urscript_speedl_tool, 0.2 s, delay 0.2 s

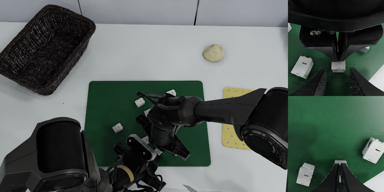R 41 836 328, 0 100 4, 76 2 -66, 3. L 19 846 304, 54 59 60, 73 2 -68, 29. Camera 866, -1 86 50, 100 1 0

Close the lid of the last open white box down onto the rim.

speedl(in_tool([0.000, 0.000, -0.003, 0.00, 0.00, 0.00]), a=5) # right
rq_move(252) # right
speedl(in_tool([-0.001, -0.002, 0.000, 0.00, 0.00, 0.00]), a=5) # left
rq_move(177) # left
